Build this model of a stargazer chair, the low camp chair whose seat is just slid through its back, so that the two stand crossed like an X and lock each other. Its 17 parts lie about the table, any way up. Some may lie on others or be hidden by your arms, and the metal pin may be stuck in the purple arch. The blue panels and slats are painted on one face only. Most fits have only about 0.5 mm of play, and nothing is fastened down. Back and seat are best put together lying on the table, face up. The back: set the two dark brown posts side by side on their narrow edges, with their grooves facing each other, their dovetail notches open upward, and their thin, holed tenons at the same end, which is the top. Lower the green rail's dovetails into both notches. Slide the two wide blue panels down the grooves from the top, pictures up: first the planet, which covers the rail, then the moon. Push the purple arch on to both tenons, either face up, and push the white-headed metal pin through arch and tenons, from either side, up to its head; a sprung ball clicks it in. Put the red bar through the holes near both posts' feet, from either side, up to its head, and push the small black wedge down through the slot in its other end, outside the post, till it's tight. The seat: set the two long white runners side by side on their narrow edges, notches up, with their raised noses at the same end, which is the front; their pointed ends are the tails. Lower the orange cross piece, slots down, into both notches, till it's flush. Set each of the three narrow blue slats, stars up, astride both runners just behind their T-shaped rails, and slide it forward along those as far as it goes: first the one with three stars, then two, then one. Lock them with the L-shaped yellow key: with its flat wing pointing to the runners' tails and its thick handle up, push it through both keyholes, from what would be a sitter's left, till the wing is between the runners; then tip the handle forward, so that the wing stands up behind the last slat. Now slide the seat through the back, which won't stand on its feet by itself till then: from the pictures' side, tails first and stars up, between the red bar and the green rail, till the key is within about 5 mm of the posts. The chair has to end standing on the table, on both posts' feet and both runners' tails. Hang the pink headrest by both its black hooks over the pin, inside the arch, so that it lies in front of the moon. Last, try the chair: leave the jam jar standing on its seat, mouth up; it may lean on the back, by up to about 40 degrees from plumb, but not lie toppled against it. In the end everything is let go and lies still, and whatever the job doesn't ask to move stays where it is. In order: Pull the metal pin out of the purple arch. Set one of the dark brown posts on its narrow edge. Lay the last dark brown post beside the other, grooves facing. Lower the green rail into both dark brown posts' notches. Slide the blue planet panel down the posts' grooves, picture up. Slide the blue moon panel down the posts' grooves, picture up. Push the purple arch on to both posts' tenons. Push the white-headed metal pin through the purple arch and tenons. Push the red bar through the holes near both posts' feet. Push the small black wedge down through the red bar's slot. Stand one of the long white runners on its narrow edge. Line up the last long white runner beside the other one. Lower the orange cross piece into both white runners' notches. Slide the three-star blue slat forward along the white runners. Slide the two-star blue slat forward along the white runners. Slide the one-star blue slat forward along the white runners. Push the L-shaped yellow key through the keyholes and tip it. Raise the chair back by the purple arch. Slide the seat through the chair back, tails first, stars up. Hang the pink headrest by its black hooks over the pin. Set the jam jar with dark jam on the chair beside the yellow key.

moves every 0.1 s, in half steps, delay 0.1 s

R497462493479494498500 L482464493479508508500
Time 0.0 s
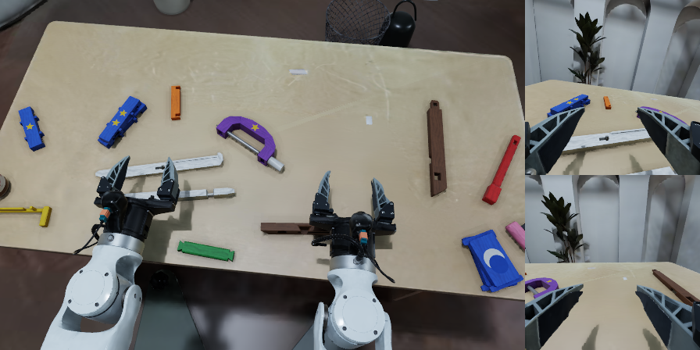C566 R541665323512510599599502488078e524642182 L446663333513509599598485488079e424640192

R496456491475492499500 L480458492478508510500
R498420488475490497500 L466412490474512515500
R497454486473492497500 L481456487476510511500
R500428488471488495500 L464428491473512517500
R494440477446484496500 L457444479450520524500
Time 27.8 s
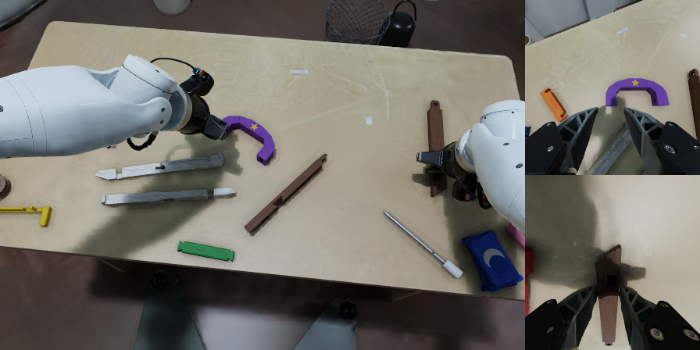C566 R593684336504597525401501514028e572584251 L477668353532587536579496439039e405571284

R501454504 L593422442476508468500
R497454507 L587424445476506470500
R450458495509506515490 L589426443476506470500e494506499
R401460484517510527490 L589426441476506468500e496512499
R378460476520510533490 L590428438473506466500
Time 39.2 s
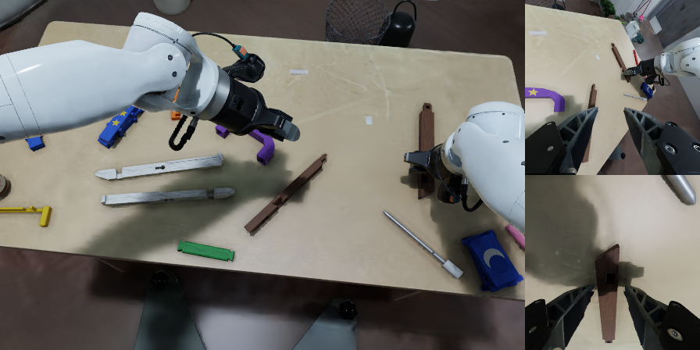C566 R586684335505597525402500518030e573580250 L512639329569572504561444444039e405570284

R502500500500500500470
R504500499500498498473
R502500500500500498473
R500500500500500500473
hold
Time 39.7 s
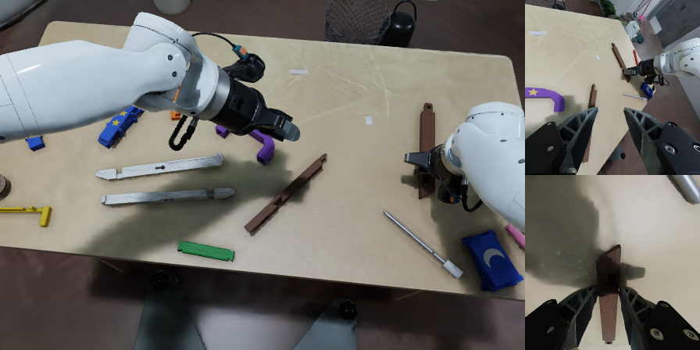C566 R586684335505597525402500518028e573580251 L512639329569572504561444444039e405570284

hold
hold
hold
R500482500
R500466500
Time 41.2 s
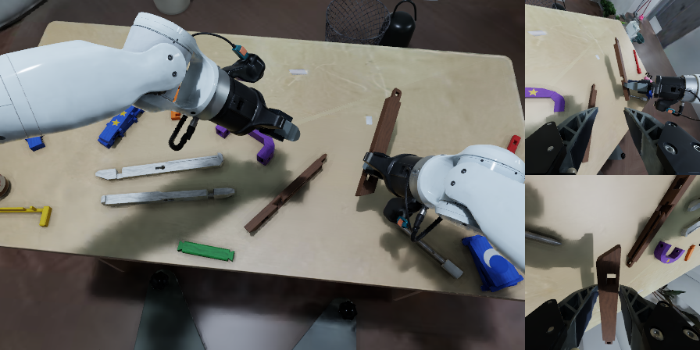C566 R545662327472578556416452526028e590572228 L512639329569572504561444444039e405570284

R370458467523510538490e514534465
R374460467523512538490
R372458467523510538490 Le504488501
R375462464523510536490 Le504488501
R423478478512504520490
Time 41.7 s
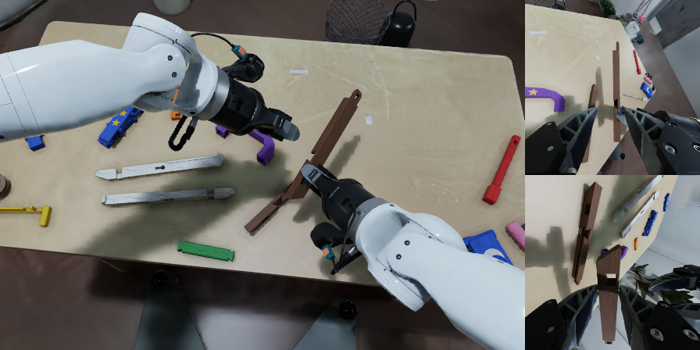C566 R514650320458550576441421519028e591578223 L512639329569572504561444444039e405570284

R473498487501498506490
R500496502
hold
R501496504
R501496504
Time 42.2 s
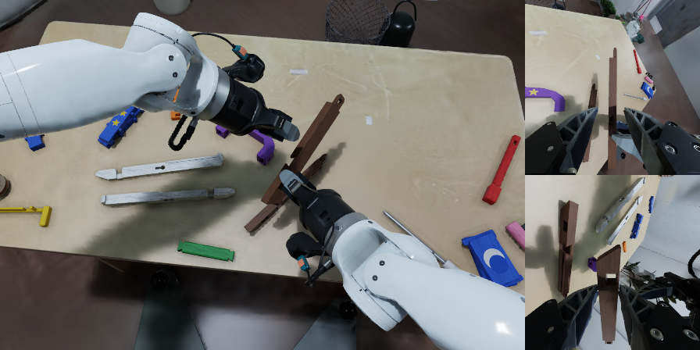C566 R510650318456548575443420518028e591580224 L512640329569572504561444444039e406569284

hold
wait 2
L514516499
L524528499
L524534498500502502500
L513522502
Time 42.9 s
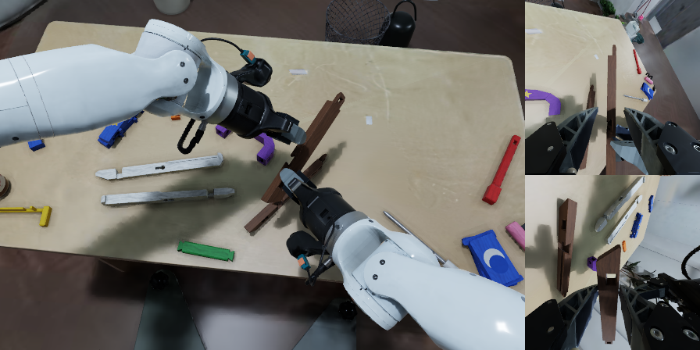C566 R510650318456548576443420518028e591580224 L516643329569572503561445443039e408571285

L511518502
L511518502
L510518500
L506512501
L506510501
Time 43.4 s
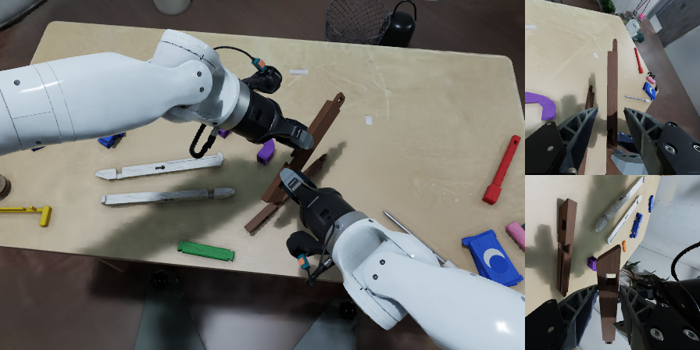C566 R510650318456548576443420518028e591580224 L519646329569572503561445443039e412573286

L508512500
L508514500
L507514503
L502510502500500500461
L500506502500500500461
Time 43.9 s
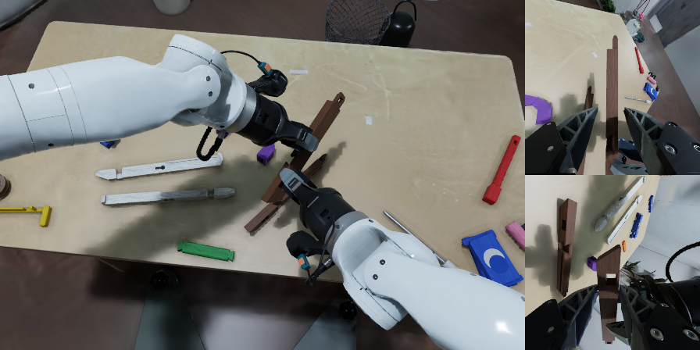C566 R510650318456548576443420518028e591580224 L521648329569572503561445443024e414574286

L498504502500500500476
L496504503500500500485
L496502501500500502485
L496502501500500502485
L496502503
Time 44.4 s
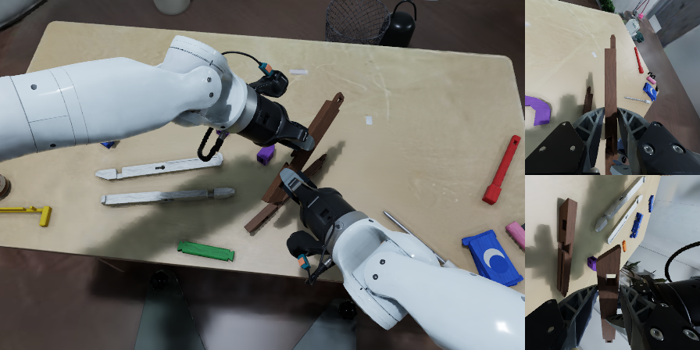C566 R510650318456548576443420518028e591580224 L521649329569572503560444443016e414574286

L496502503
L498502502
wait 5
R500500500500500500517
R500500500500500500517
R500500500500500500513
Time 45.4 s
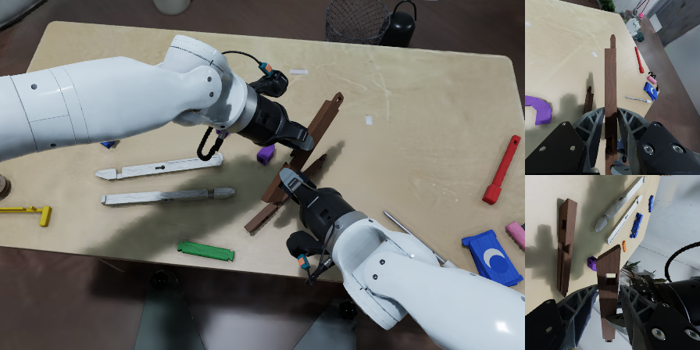C566 R510650318456548576443420518042e591580224 L520649330568573503561445443016e414574286

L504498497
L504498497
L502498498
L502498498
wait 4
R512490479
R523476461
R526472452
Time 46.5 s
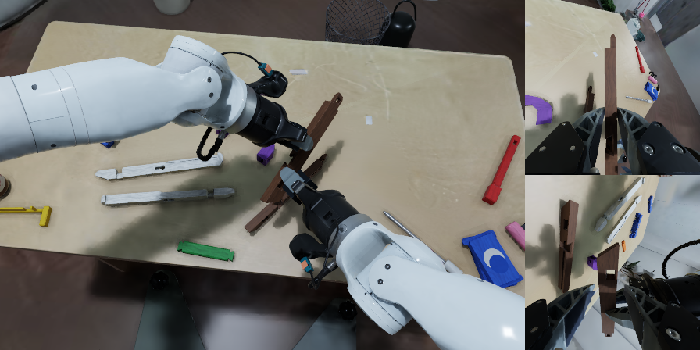C566 R513647315456548576443420518043e592579218 L520649329569573503561445443016e415574287

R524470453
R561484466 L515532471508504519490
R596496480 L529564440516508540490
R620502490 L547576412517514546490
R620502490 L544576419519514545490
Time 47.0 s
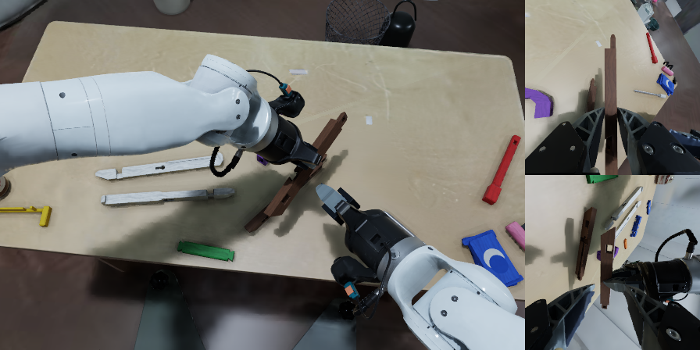C566 R530643307455548575443420517043e595576199 L525660321551586508569465437016e425574287

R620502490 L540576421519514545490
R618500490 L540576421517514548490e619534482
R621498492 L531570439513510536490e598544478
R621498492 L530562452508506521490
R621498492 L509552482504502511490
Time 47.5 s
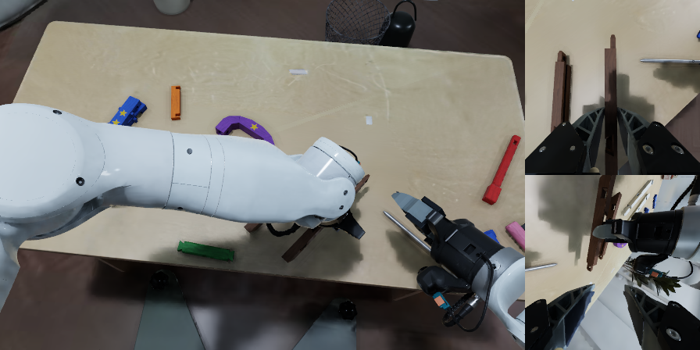C566 R560644303455548575443419517043e595575186 L533677305520596518569499428016e447579284

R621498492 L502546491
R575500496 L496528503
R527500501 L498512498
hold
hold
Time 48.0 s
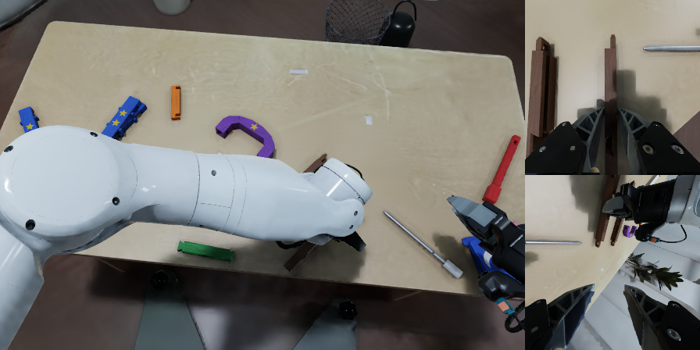C566 R576644302456548576443420518043e594574184 L533683304519597518569500428016e452583282

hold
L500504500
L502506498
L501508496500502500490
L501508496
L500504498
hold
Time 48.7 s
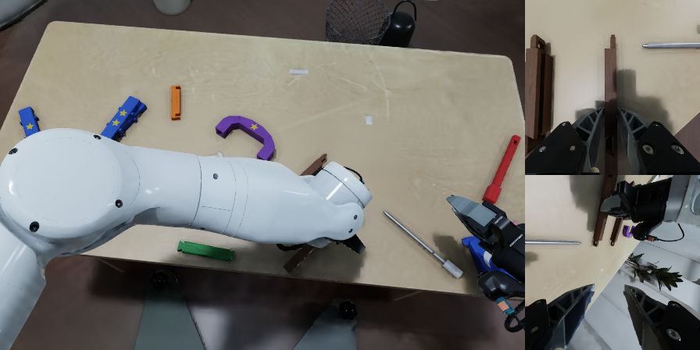C566 R575644302456548576443420518043e594574184 L533684303519597518569500427016e452584282

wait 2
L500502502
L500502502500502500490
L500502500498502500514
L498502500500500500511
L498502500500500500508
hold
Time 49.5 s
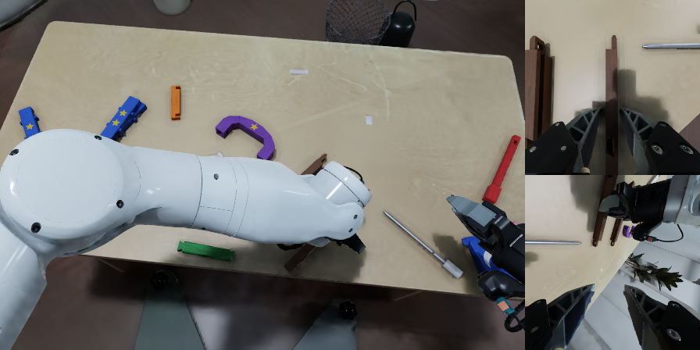C566 R575644302456548576443420518043e594574184 L533685303519597517568500427026e452584282

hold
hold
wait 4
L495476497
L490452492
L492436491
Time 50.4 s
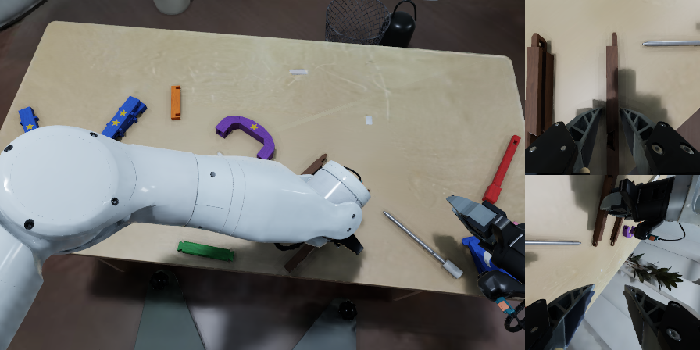C566 R575644302456548576443420518043e594574184 L532681302519597517568500427026e449582283

L494436491
L449460487499522504514
L405484483498544511514e416474520
L380500488499548514508e407476515
L385500481496548513500
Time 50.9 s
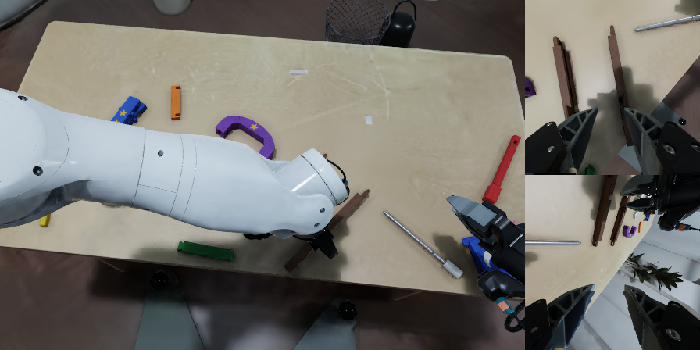C566 R575644302456548576443420518043e594574184 L515673298516598511547502412039e436573287

L383498481497548515500
L383498483497548515500
L383498483497548515500e440446493
L383498481497548515500e453430488
L379496486499548514500
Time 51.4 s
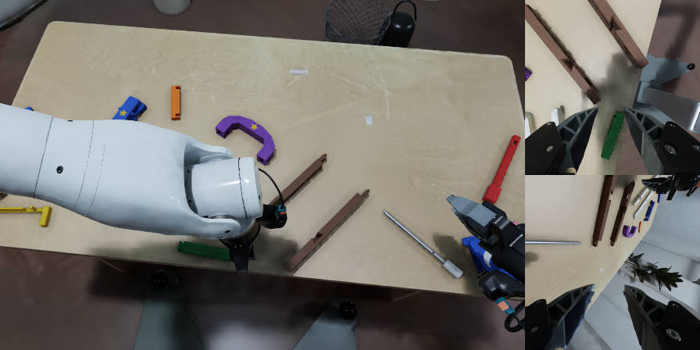C566 R575644302456548576443420518043e594574184 L485674293506600502501502400039e419564286

L379496486499548514500
L429496493498526509500e487454486
L479496498e503478495
hold
hold
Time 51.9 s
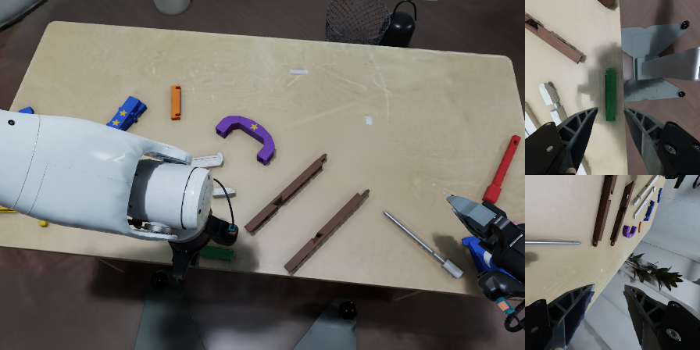C566 R575644302456548576443420518043e594574184 L470674292500600500481500402039e414555284

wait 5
L502520502
L503536504
L500540502
L500526502e525504505
L500522502e525500503
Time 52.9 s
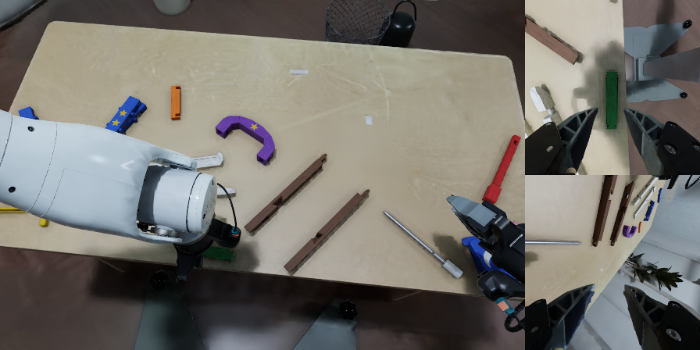C566 R575644302456548576443420518043e594574184 L471680292501600500481500402039e416558285

L497518507
L498518502
L500514500
L500514500
L498514500
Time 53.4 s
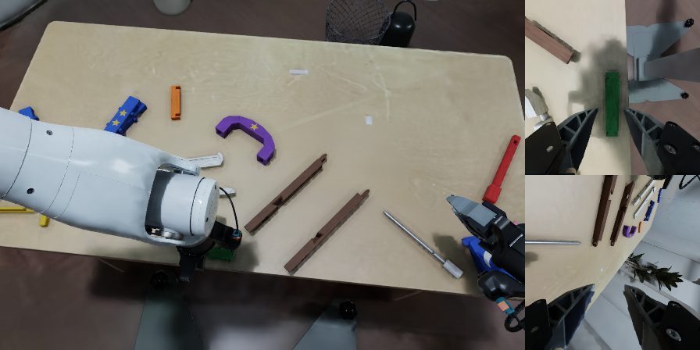C566 R575644302456548576443420518043e594574184 L471683292501600500481500402039e420559286

L498516500e516502501
L498516500e519500503
L498508502502502502461
L498502502502500502461
L500500500500500500475
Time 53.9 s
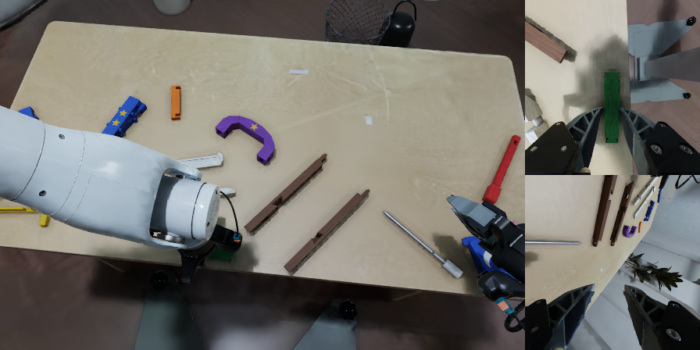C566 R575644302456548576443420518043e594574184 L471686292500600501480501402022e422559286

L500500500500500500479
L498500500500500500479
L498500502500500500479
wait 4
L500484500
L500466500
L502456500
L504454499
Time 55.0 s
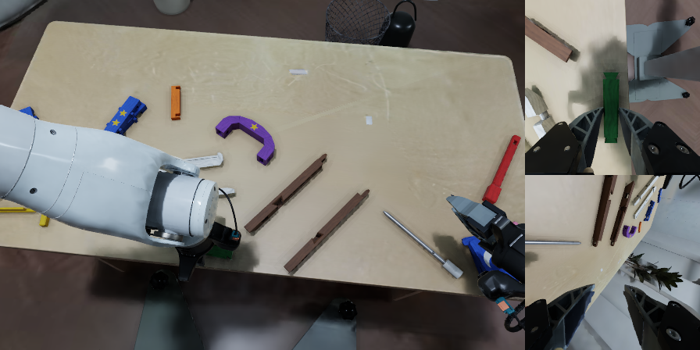C566 R575644302456548576443420518043e594574184 L470681292500600501480501402022e423556285

L547460513500518500490
L591466528500534500490
L613476540502540500490
L613484538502540500490
L613492538502542500490
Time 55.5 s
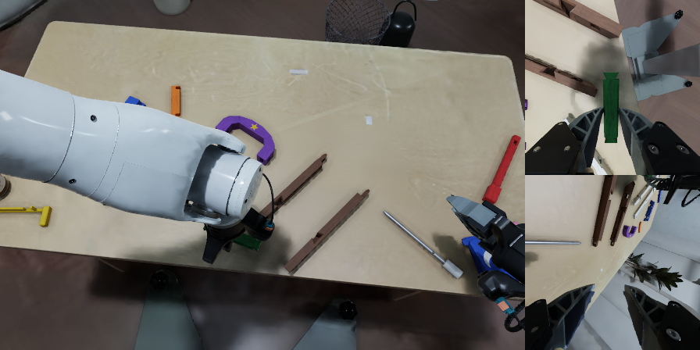C566 R575644302456548576443420518043e594574184 L490673299500600500455500411022e437553283

L614496534502542500490
L608500533502538500490e581544487
L604504531502536500490e573558486
L566520516500520498490
L531534500500508498490
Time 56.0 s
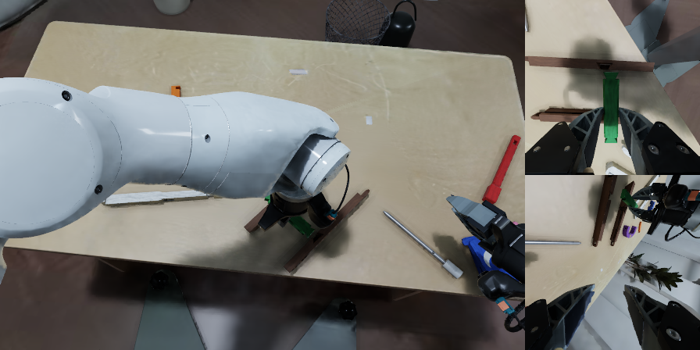C566 R575644302456548576443420518043e594574184 L515674307501600501429501430022e455560280

L506526497
L503510495
hold
hold
L506504497495500493490
L507506497487500486490
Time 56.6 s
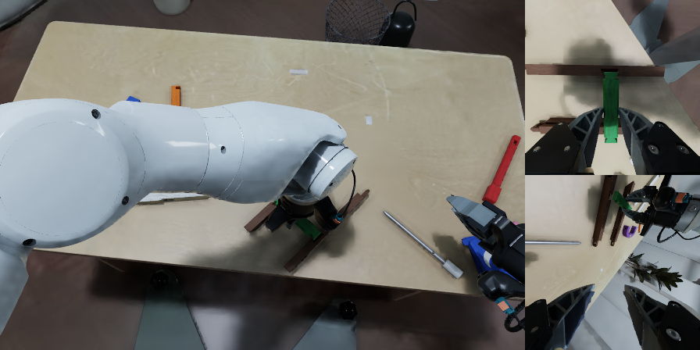C566 R575644302456548576443420518043e594574184 L516677307502600499428501431022e457565280

L502506500490498490490
L500506500
L504508497
L504508497
L502506498
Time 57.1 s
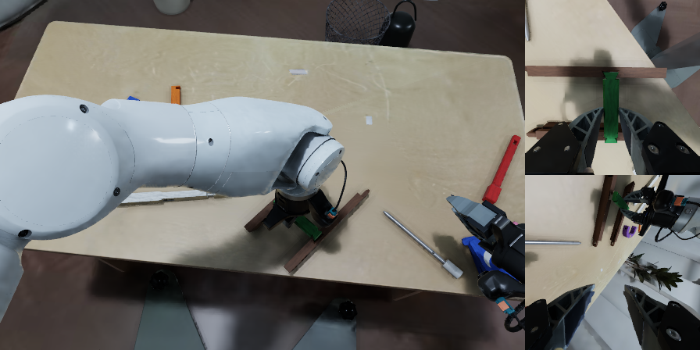C566 R575644302456548576443420518043e594574184 L516679307507600495428501430022e455567282

L500504498e491512506
Le491512506
L502502498
L500502500
L498502502
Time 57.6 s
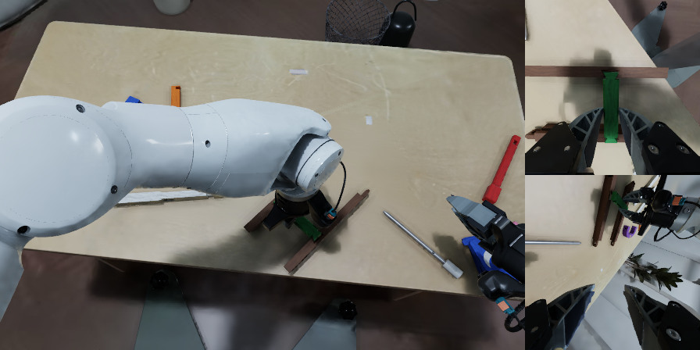C566 R575644302456548576443420518043e594574184 L516679307507600495428501430022e454568282

L498504500500500502490
L498506500503500504490
L500506498505500505490
L502506500505500505490
L502504498
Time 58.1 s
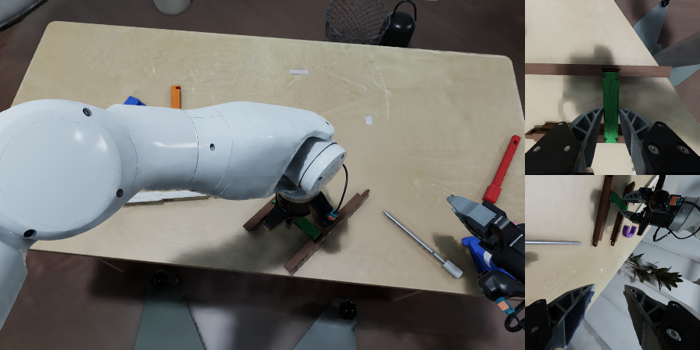C566 R575644302456548576443420518043e594574184 L516680307504600498429501430022e455569282

Le494510503
L500504498502502502490e494512503
L503504495
L503504495
L501504496502500502490
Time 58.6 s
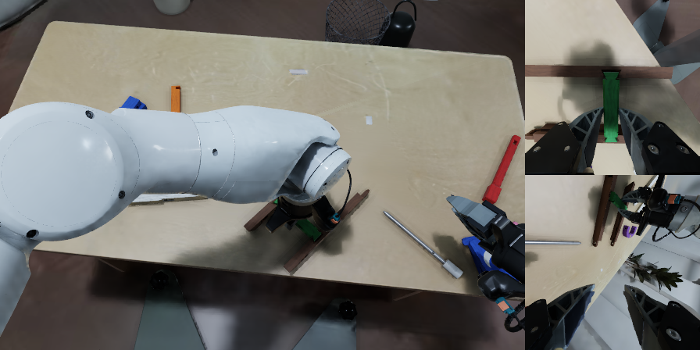C566 R575644302456548576443420518043e594574184 L516680307503600499428501431022e455570282

hold
L502504498
L502504500502500502490
L500504500
L500508500
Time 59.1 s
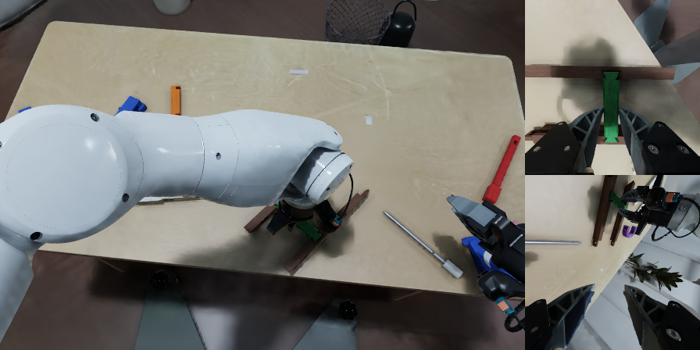C566 R575644302456548576443420518043e594574184 L516681307502600500428502430022e456570281

L500514500e496522503
L502512498e494522503
L501512496
L500512500
L500510500
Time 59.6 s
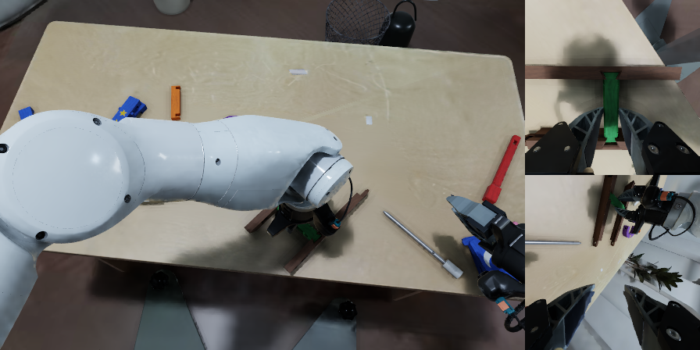C566 R575644302456548576443420518043e594574184 L516684307502600501428502430022e455573282

L500510500
L502514500
L500512500
L500506500
L500500500
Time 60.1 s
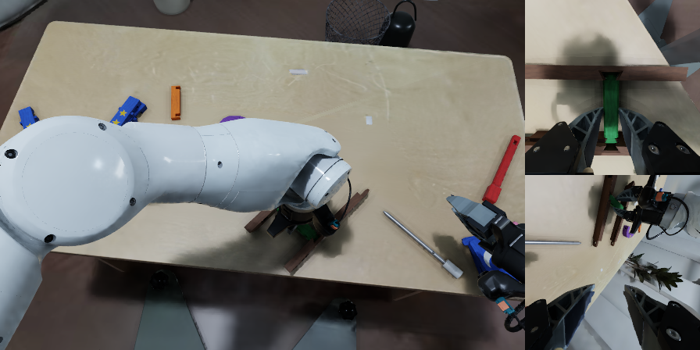C566 R575644302456548576443420518043e594574184 L516685307502600501429502430022e456575281

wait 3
L500500500500500500514
L500500500500500500511
L500500500500500500508
hold
hold
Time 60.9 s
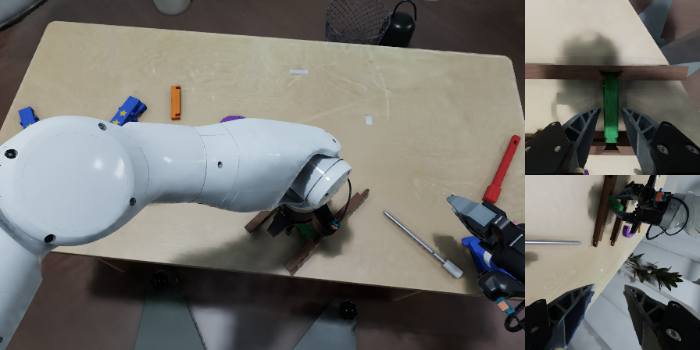C566 R575644302456548576443420518043e594574185 L516685307502600501428502430031e455573282

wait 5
R526522485492482479529 L500470500
R551542470484466456529 L500440500
R572542472485464450516 L503420504
R568542473485462450500 L501418504
R568544473483462450500 L503416504
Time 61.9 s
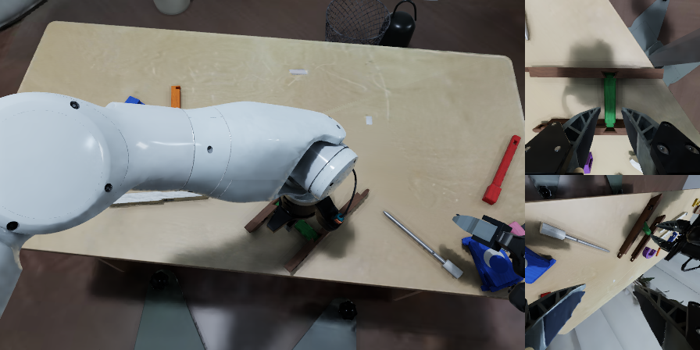C566 R587654295458573555415447506071e595574189 L516672306501600500428501430031e453566282

R566542473485462452500 L503416506e476456502
R566542473485462452500 L503450504e482478503
R565544469483462450500 L504482501
R564544472483462450500 L500498500
R561546468483462452500
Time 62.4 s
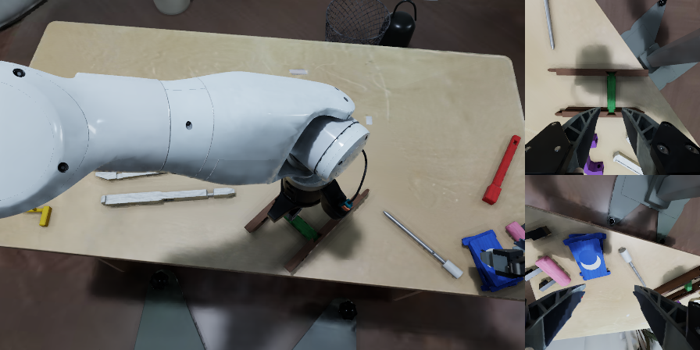C566 R604667286483594530403490476071e596574196 L516662307502600500428501430031e450560283

R533528482491478473500
R505508495497496494500
hold
hold
hold
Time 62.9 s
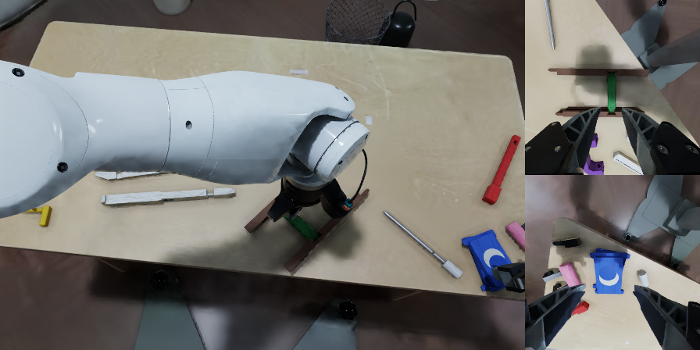C566 R609670284492597524406500467071e596574199 L516662307502600501428502430031e450560282

hold
R499520506
R498534513
R500538508
R503524504
R502520502
R500520502
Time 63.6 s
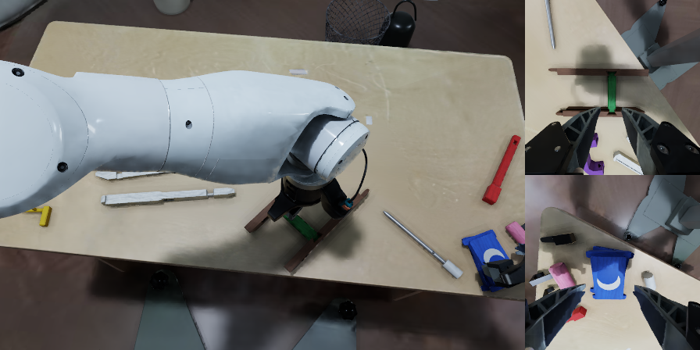C566 R608677287492597525406500467071e596575203 L516662307502600501428502430031e450559282

R500520500
R500514500
R500512502
R500514502
R502516502
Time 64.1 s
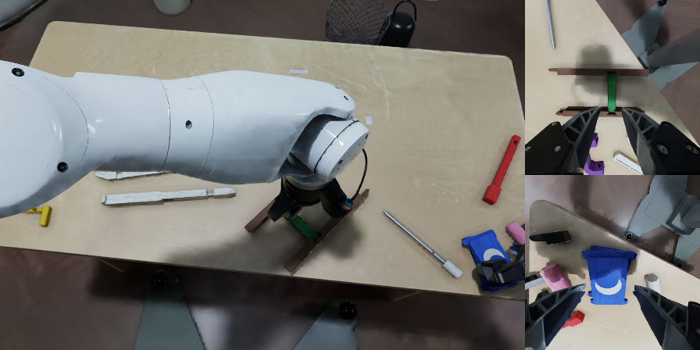C566 R607680288492597525406500467071e595576206 L516661307502600501428502430031e450559282

R502516500
R502510500500500500460
R502504498500500500460
R502500498498500500460
R500500498498500500460
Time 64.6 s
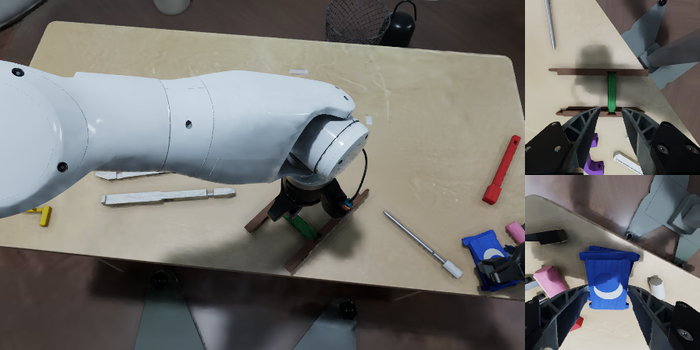C566 R608682288491597524406500467053e595577207 L516661307502600501428502430031e450559282

R502500500500500500460
R502502500500500500460
hold
hold
hold
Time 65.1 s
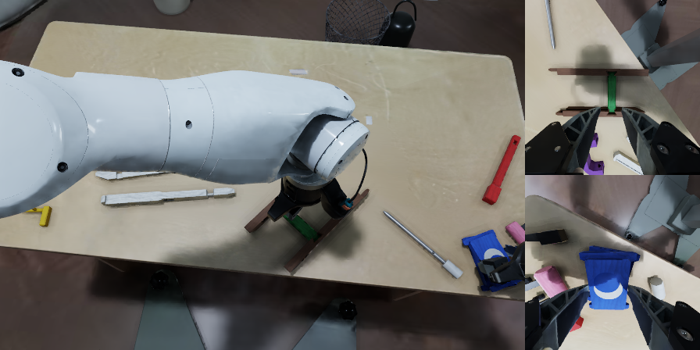C566 R608682288491597524406500467053e595576207 L516662307502600501428502430031e450559282

hold
R500482498
R500466498
R499454504
R498452509
R477476559
R455500608
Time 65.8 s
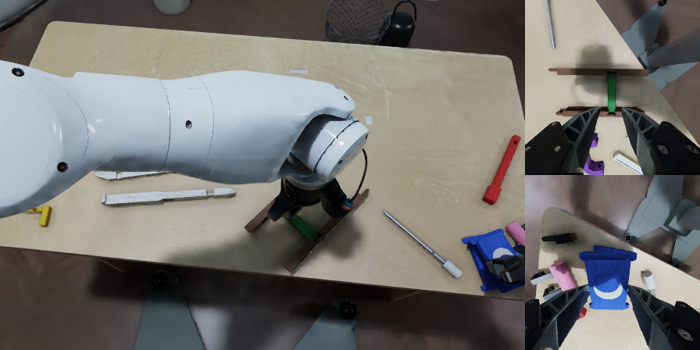C566 R607675291492597523405500468053e594576209 L516662307502600501428502430031e450559282

R442516627
R451524619
R463534586
R478544557e468538557
R496530523e484528523
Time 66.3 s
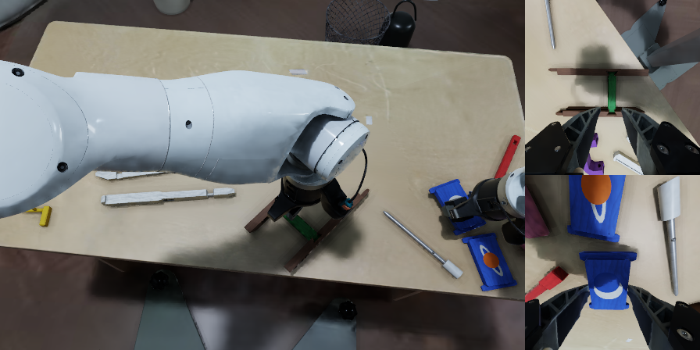C566 R595682316492597524406500467053e588580230 L516662307502600501428502430031e450559282

R496508509
R503496504
R500496502
R500496502
R498496502
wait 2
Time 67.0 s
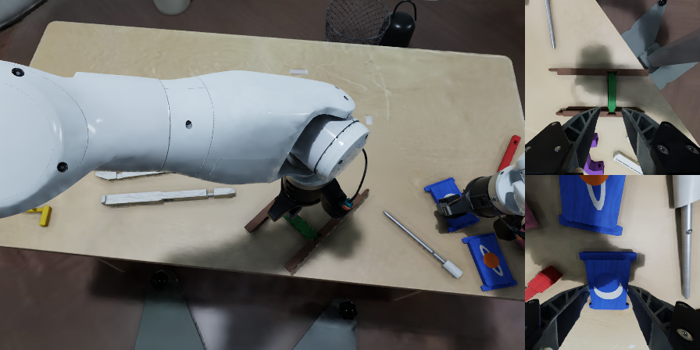C566 R594683317491597524406500467053e586583233 L516662307502600501428502430031e450559282

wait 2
R500506502
R500512502502500500490
R500512500
R500506500500500500514
R500502500500500500514
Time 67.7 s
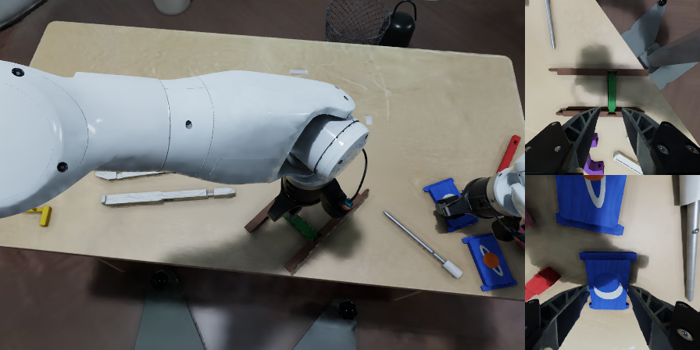C566 R595685317492597525406500467054e586583233 L516662307502600501428502430031e449559283

R498502500500500500511
hold
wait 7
R501470494 L446492504
R503442485 L394484510
R525450450502508500506 L367480519
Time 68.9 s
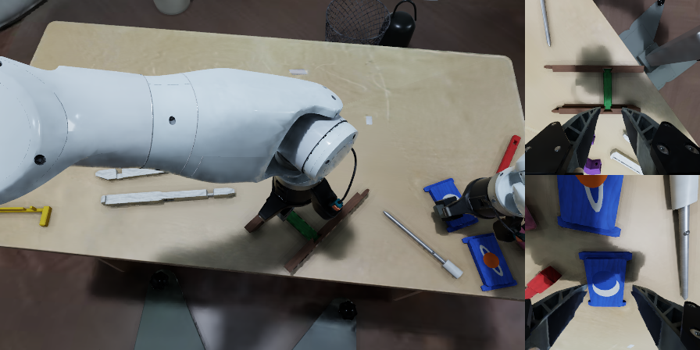C566 R595679316492597524406500467066e589582227 L506660308502600500428502430031e441556283

R535472416502512502506 L371480516
R541484395500514502500 L370480514e381476494
R538484397500514500500 L370478514e379484486
R538486399500516500500 L426486506
R538486399500516500500 L480494502
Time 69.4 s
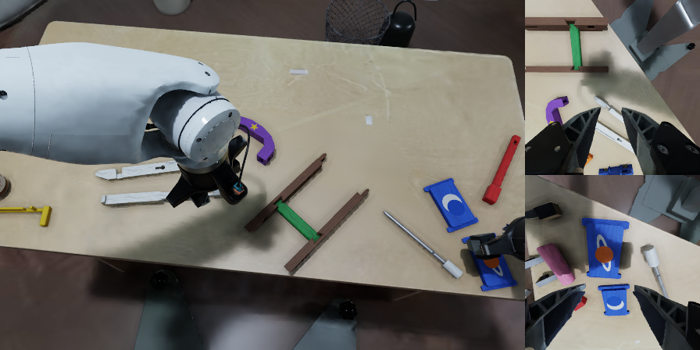C566 R606674291495596526402501480071e595576207 L476656312502600501429502430031e416550283

R521492439498508500500
R503498483
R494498503
hold
hold
